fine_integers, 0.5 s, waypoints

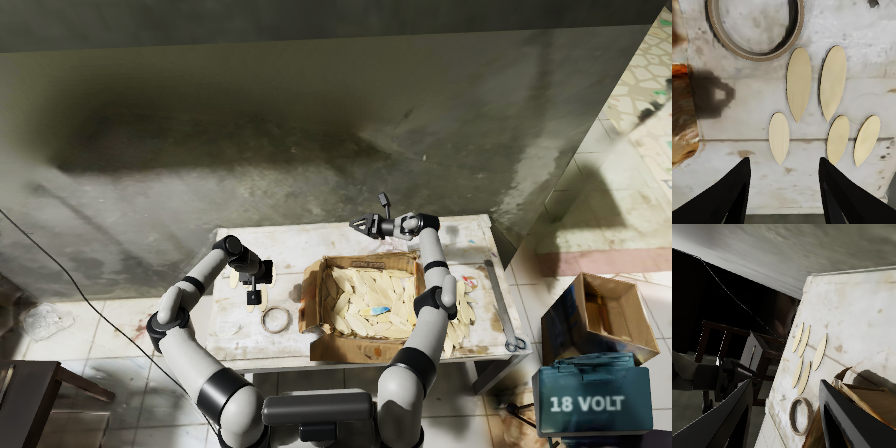R 608 -110 254, 30 91 -28, 31 -37 -87, 42. L 475 204 155, 9 0 -100, -1 100 0, 43. Camera -128 -41 1332, 57 -1 -82, -4 -100 -2
60770,-10954,25370,-18824,-986,-5158,4219,47531,20425,15528,-133,30511,46,4319

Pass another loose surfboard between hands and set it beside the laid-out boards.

56483,-14600,19417,-22625,-6964,-4806,4315,47516,20421,15516,-137,30507,44,4360
